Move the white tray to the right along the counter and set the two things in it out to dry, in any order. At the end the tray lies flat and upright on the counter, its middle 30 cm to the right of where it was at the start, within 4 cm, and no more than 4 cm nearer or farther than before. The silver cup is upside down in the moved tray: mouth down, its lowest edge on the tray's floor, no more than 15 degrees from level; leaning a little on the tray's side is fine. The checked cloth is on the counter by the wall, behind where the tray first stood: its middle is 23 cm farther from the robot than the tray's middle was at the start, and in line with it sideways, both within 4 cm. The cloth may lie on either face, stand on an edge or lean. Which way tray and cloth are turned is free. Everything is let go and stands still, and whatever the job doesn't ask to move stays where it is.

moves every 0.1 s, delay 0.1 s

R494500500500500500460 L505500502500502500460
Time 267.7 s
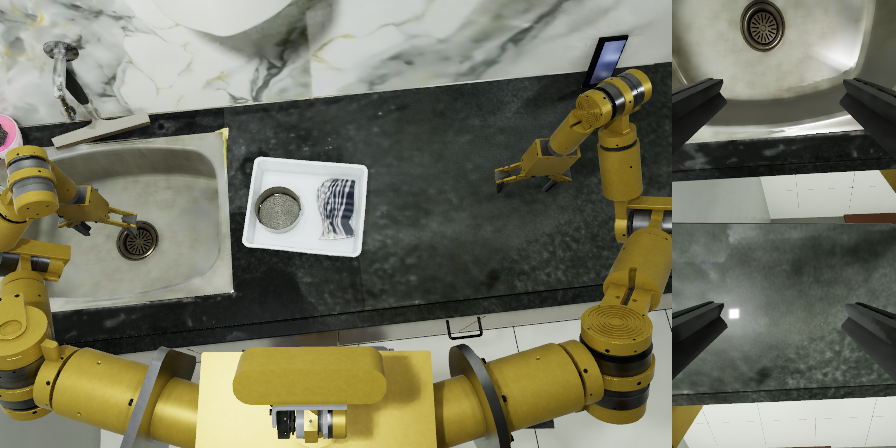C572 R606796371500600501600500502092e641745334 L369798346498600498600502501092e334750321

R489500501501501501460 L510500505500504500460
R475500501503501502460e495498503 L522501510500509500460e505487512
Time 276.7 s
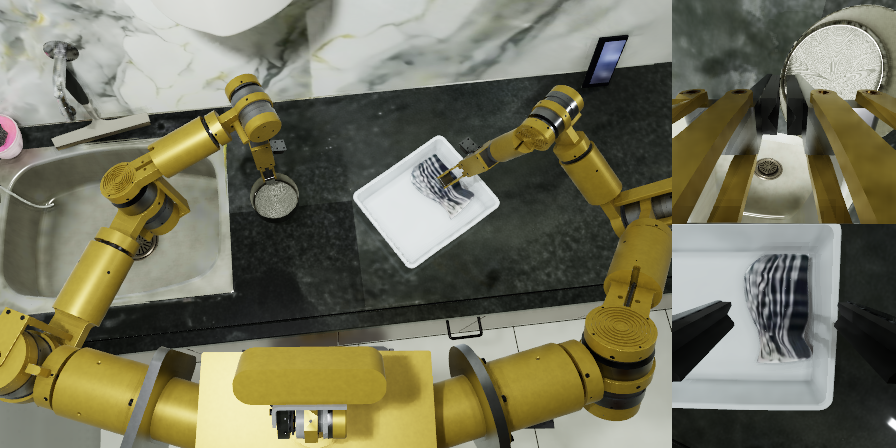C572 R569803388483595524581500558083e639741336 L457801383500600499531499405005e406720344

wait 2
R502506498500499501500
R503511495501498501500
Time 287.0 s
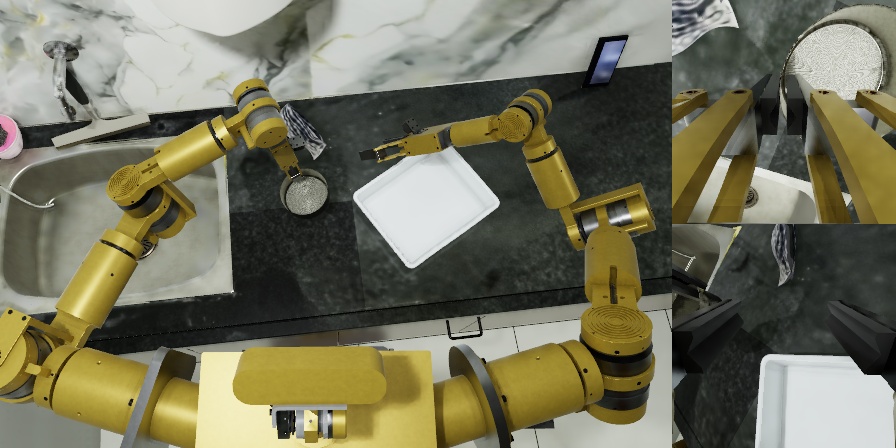C572 R526791393433571520569550552071e629756331 L480799384518598505550495413005e410721342

R567493472487504513500 L561498497502487486496
R566494471486504512500e554503459 L561498497502487487496e511506494
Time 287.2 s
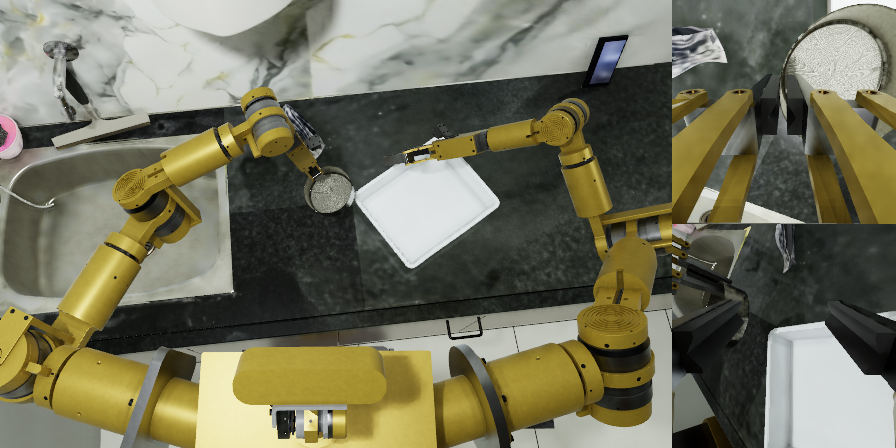C572 R538787387425565514563563545071e642757324 L493798384528596509558491419005e412723341

R565493470486504512500e548501458 L561498497503487487496e513505493
R554494474488503511500 L559498498503487487496
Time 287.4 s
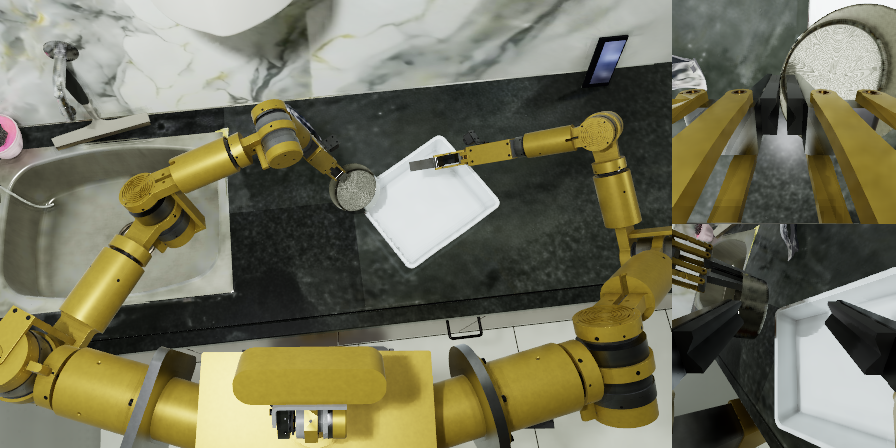C572 R551783381419558510557573538071e652757316 L507797384537592515566486426005e415725340

R547498477489503509500 L560498497502487487496
R531500485493502506500 L551499495502490489496
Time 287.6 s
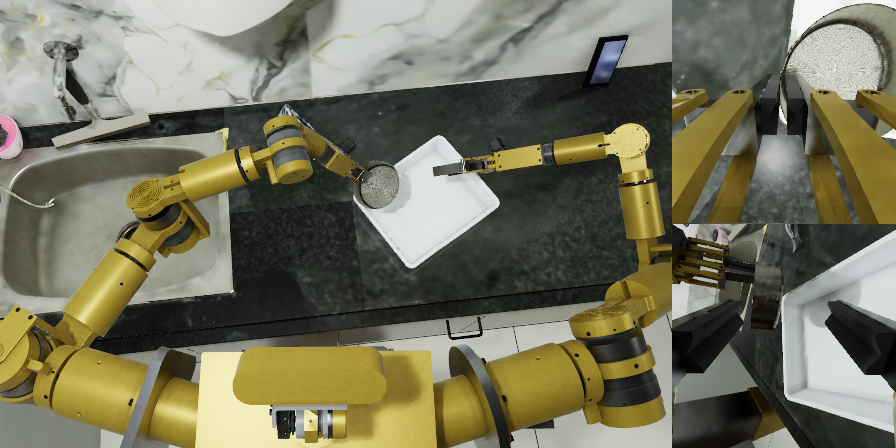C572 R561782376415552507552580531071e658757310 L520796385544587521571480433005e418727337

R519502490495501503500 L544499496502492491496
R508501495 L529501496501494494496
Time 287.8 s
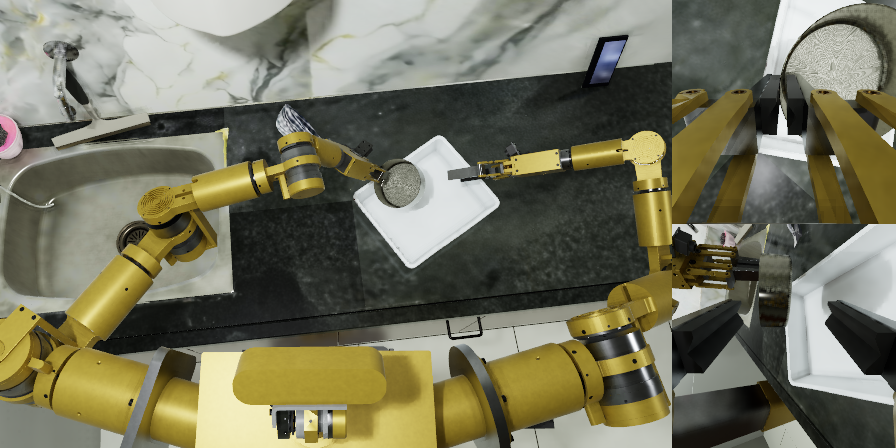C572 R565782374414550506550582527071e661756307 L529796385549584525574476438005e422729335

R503501499 L517501496500497496496e505496498
L508501498e501493501
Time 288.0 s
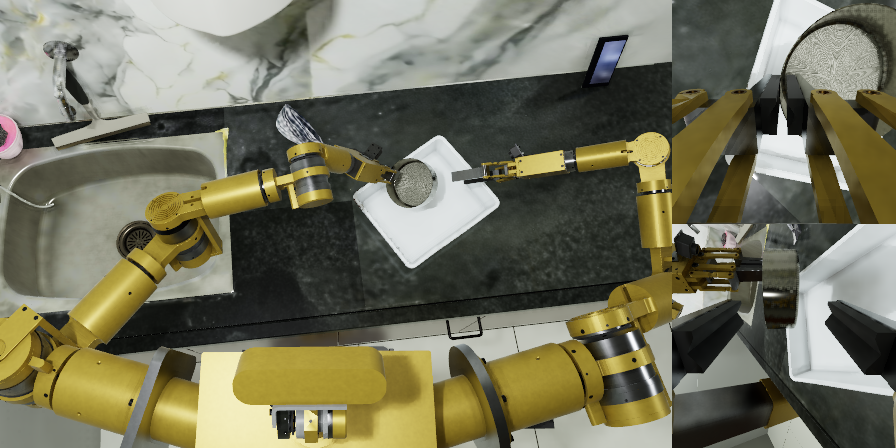C572 R566782374414550506550582527071e661756307 L533796383550582526575473440005e423729334

L499500503
hold
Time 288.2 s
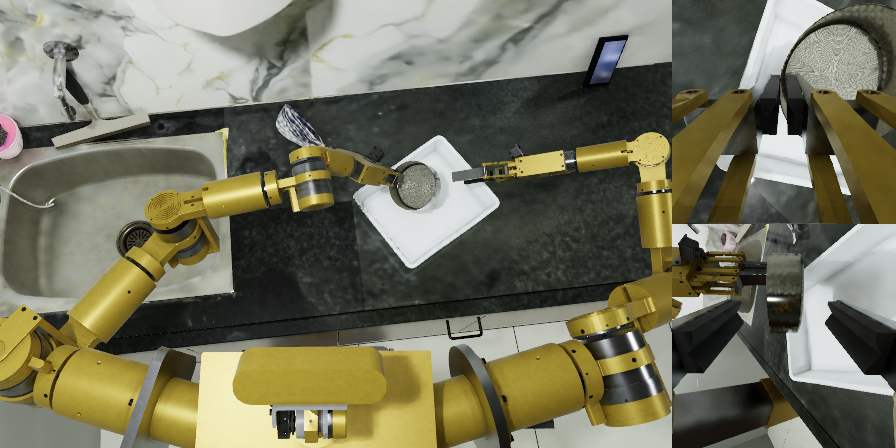C572 R566782374414550506550582527071e662756307 L534797383551582526575473440005e423728334

hold
hold
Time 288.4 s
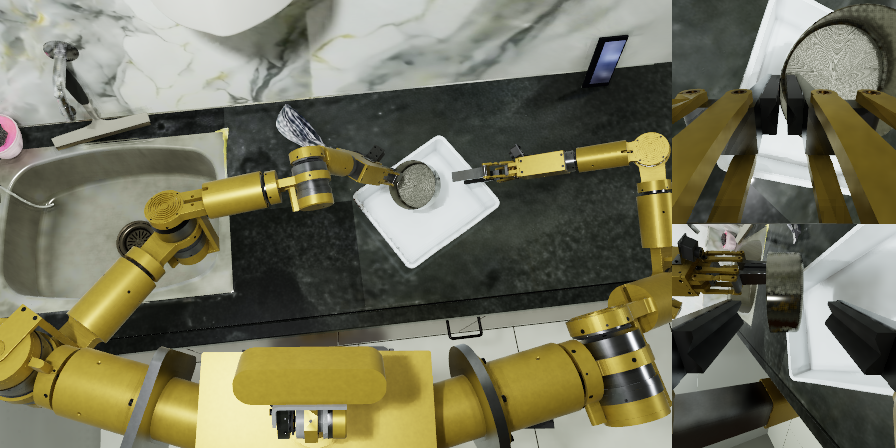C572 R566782374414550506550582527071e661756307 L534797383551582526575473440005e423728334

hold
R495503501
R491506501501501500500
R483509501
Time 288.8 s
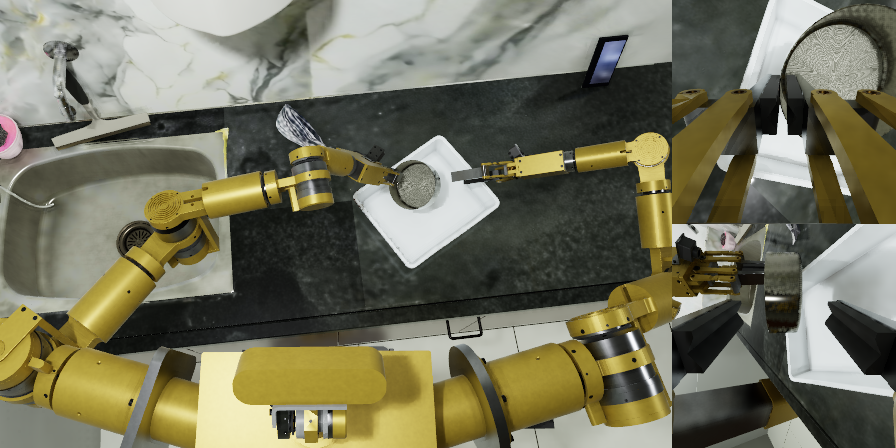C572 R564783374414550507550582527071e661757306 L534797383551582526575473440005e423728334

R478513501
R478512501
